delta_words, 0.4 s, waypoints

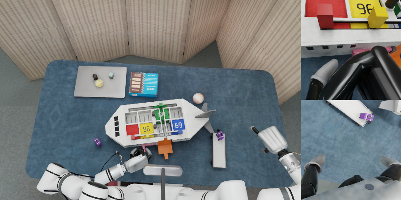R 500 1090 279, -13 97 23, -46 -26 85, 98, tips 2 71 144, -5 159 145, -14 80 85, -30 80 74, -46 82 67. L -35 1230 259, 14 70 70, 98 -18 -2, 43, tips 9 91 129, 27 128 146, 22 86 74, 40 82 70, 57 84 61. Camera 1337, 1 92 40, 100 -1 0

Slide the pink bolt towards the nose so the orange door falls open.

R right 0 L right 13 up 42 away 7 tipnear 7 close 2t500500500i500500500
